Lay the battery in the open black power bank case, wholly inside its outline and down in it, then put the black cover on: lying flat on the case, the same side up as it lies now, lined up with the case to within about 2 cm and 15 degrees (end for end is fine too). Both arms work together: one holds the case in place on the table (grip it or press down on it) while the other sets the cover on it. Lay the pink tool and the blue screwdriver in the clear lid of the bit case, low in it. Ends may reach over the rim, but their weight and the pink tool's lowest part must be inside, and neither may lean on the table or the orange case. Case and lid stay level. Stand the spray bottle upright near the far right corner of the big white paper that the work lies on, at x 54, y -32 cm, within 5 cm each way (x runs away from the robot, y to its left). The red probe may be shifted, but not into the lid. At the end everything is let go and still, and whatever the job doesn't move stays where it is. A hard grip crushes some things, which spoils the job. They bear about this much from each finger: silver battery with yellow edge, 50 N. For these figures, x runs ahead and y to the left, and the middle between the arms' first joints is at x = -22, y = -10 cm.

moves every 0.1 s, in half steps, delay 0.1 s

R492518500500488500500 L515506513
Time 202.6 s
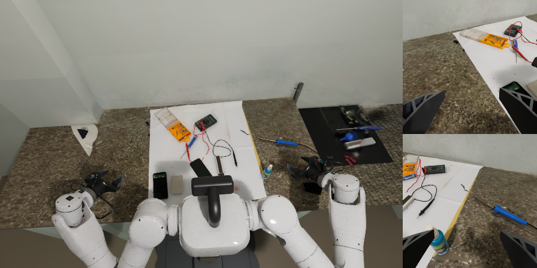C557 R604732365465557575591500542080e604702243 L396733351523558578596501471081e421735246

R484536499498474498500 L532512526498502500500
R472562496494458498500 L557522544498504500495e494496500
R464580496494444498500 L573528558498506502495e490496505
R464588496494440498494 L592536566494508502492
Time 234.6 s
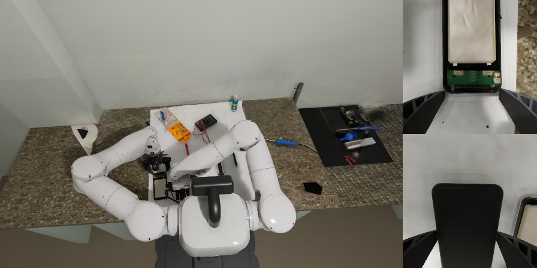C557 R466773348493598517402496483069e537675363 L437781371504597477401500484079e393682328

R397502480500500506490 L503502480
R405502480e435540476 L501502484
R427502486498500504490e453538481 L498500492500500500488
R443500485 L498500498500500500488
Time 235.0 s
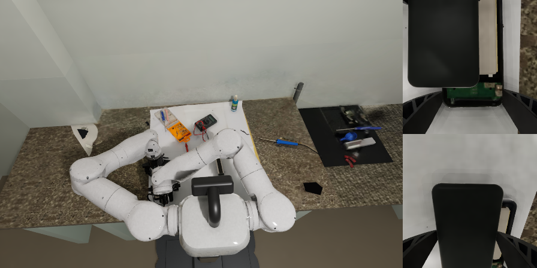C557 R445774344489598516402492483069e522682358 L438782367504597477401500484075e392683326

R470496494 L498500500500500500493
R488496495 L498500500500500500493
R498496498 L500500500500500500493
R498496498
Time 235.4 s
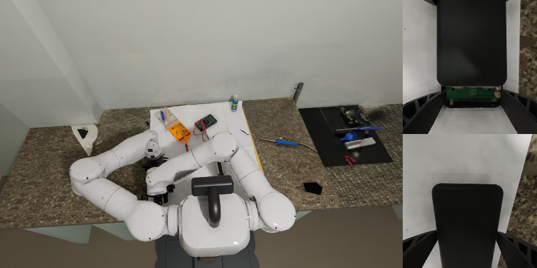C557 R442774343489598516402491484069e519684357 L437782367504597477401500484075e392683326

R498496498
R498496498
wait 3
R498502508 L500502500
R497504516 L500504500
R494506530
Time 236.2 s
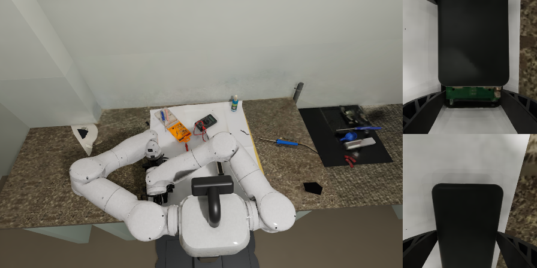C557 R441774344489598515402491483069e519684357 L437782367504597477401500484075e392683326

R494510538
R496514532e508526506
R499518520e508532506
R498516506
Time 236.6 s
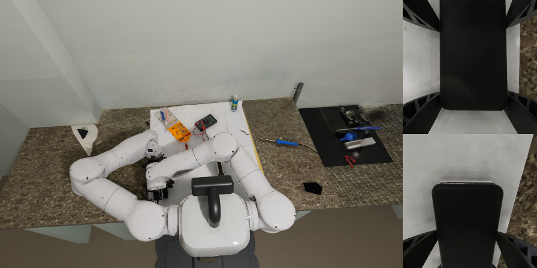C557 R440776350489598516402491483069e520686357 L438782367504597477401500484075e392683326

R498512504
R500508502502500500514
R500504500502498500512 Le504492504
R500502500500498500508 Le504492504
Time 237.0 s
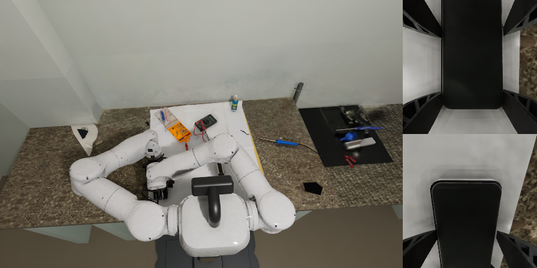C557 R440778350489598516402491484075e520688357 L438782368504597477401500484075e392683326

hold
hold
hold
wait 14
R500490496 L498502500500500500514
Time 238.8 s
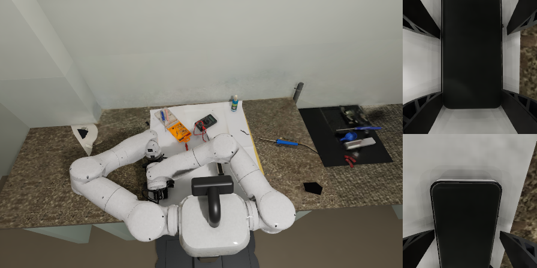C557 R440778350489598516402491483079e520688357 L438782368504597477401500484075e392682326

R500480494 L498502500500500500506
R510460495 L498492500
R520446495 L500484504
R563456514498504500500 L497466510
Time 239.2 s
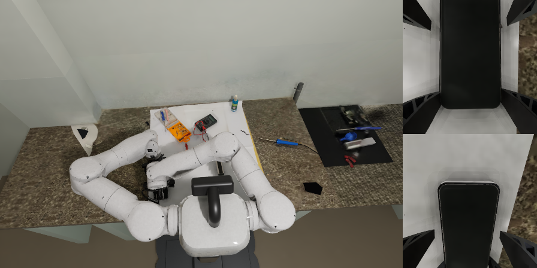C557 R442773350489598516402492483079e523686359 L437781368504597476401500484080e392682326

R600470530496506498500 L493454514
R622478543494508496500 L464446526510500501500
R622482541494508496500 L436440536516498503500
R624484543496508496500 L418442539520498503500
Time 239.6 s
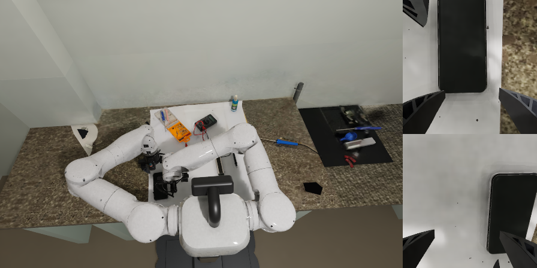C557 R462767356491599513401493487079e541680364 L432772371503598479401499484080e390679322

R626484542496506496500e620462501 L409446543524498501500
R626484542494506498500e621460491 L412452537522498501500
R625484546494508498500 L420456533520498503500
R626486544494508496500 L438466526516498503500
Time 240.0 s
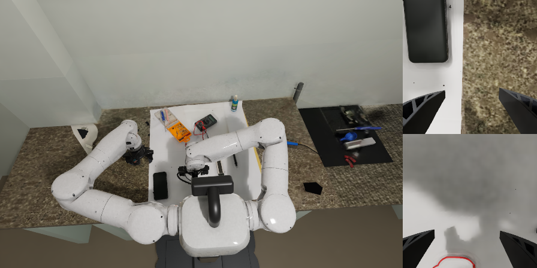C557 R487764364494599509401495491079e565674365 L414763378501600493401499485080e386679311

R624484542496508496500 L455474519512498501500
R624484543496508496500 L477484511
R626484544494508498500 L494492506
R626484544496510498500 L500496502
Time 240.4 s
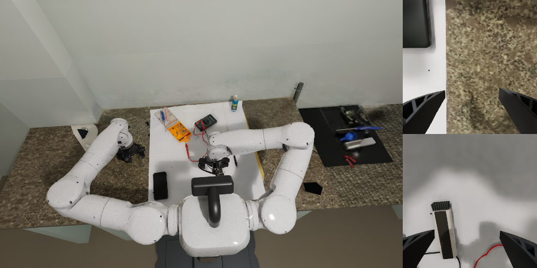C557 R513762373497600505400497495079e588672357 L406759381499600500401499484080e384680306

R624484543496510496500e584492437 Le502486502
R612486539496508498500e566492442 L500496502e504484504
R604486538496510498500 L498494506
R580490529496508498500
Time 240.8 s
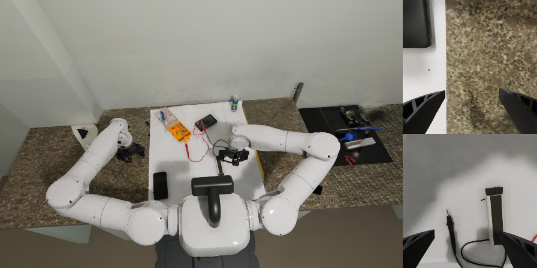C557 R537759381499600501400499500079e605671345 L406758381500600500401500484080e384679306

R559492522
R529494512
R510496505
hold
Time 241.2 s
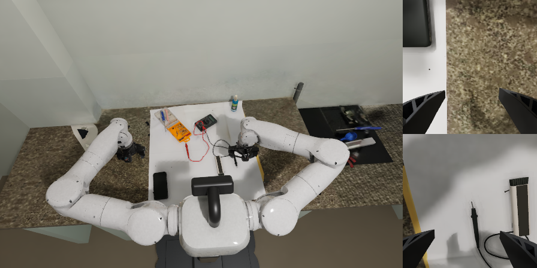C557 R547758384500600500400500503079e610673340 L406758381500600500401500484080e384678306

hold
hold
hold
hold
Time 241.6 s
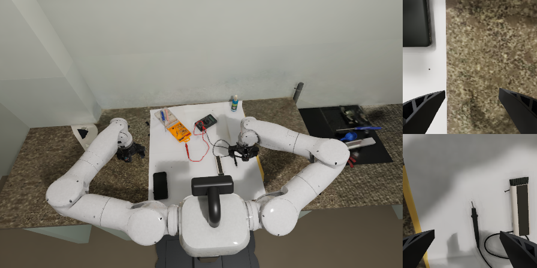C557 R547758384500600500400500503079e610673340 L406758381500600500401500484080e384678306

hold
hold
hold
hold
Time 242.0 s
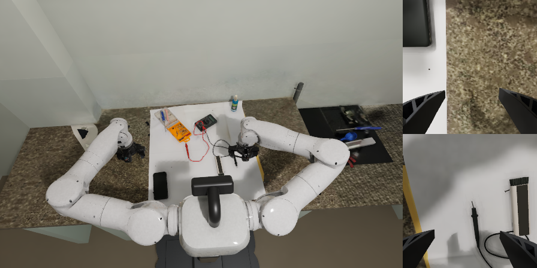C557 R547758384500600500400500503079e610672340 L406758381500600500401500484080e384678306

hold
hold
hold
hold
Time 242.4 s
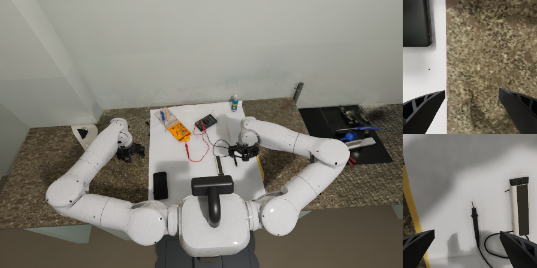C557 R547758384500600500400500503079e610672340 L406758381500600500401500484080e384678306

done
